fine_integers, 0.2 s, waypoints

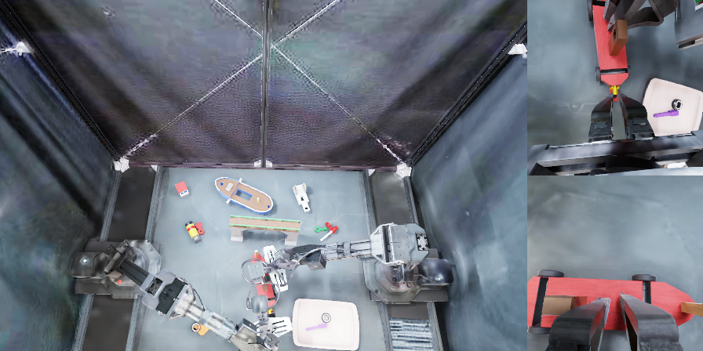R -22 0 43, -15 50 -86, 95 31 1, 9. L -149 -32 29, 50 -10 -86, 22 -95 24, 9. Camera -222 6 1251, 44 0 -90, 2 -100 1
-2216,-25,4319,-15666,-21651,-4521,907,-14883,-3223,2880,28411,4111,7389,875

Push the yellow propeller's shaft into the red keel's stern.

-2216,-25,4319,-15674,-21642,-4473,912,-14683,-3220,2880,28454,4188,7493,0
